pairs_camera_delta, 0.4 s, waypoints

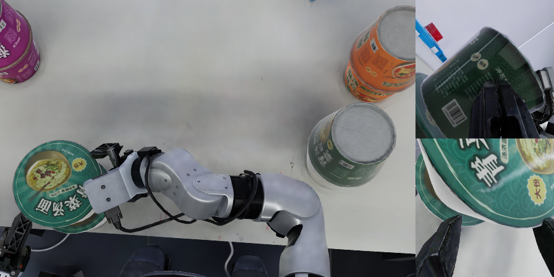R -172 56 829, -74 5 67, -32 -91 -28, 62. L -291 121 822, 43 -89 -16, 25 29 -92, 0. Camera 993, 0 -27 -96

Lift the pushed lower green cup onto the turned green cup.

R: position x=+19 y=-16 z=+3 rotation rx=+0.2 ry=-0.9 rz=+0.4 grip=-1 | L: position x=-23 y=+2 z=-4 rotation rx=-1.4 ry=-2.0 rz=-3.3
